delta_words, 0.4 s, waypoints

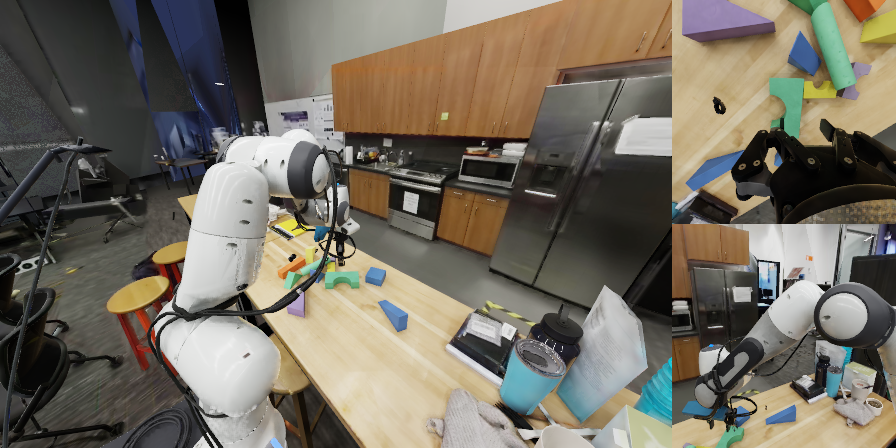R -7 580 820, 0 100 0, 1 0 100, 65. Camera 688, -2 44 90, 100 5 0

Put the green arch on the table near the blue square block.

R right 5 down 86 near 6 cw 1 close 1
